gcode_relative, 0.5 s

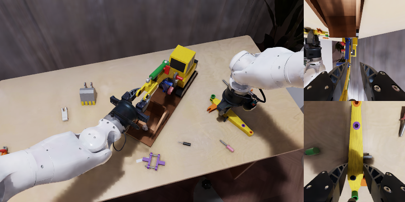R 476 -326 16, 0 0 -100, -42 91 -1, 36. L 536 -16 160, 69 -71 -15, 71 70 -1, 29. Camera 84 62 819, 52 -12 -84, -23 -97 0

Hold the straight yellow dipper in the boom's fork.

T1 G91 G1 X-6.3 Y2.0 Z18.1 A0.1 B-0.1 C0.0 S0.0
T2 G91 G1 X0.0 Y0.0 Z0.0 A0.0 B0.0 C0.0 S29.0
